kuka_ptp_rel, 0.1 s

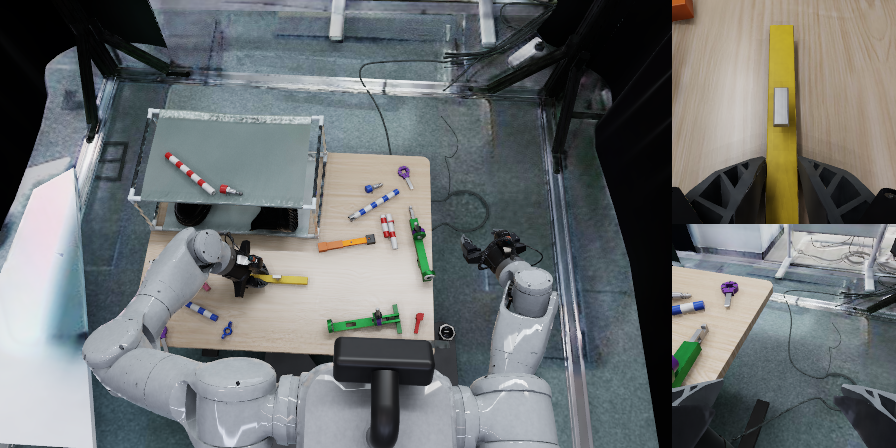R joints -99 -82 112 -99 -11 32 42, 460 -296 105, 77 24 -59, 27 -96 -3, 79. L joints 62 -30 -33 -76 -8 -5 -58, 344 267 17, 0 -50 -87, -100 0 0, 20. Camera -23 53 1304, 38 2 -92, 5 -100 0

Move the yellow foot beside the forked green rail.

L: PTP_REL {A1 -0.05, A2 -0.03, A3 0.05, A4 0.07, A5 0.02, A6 -0.02, A7 -0.05}
L: GRIP(7.2)
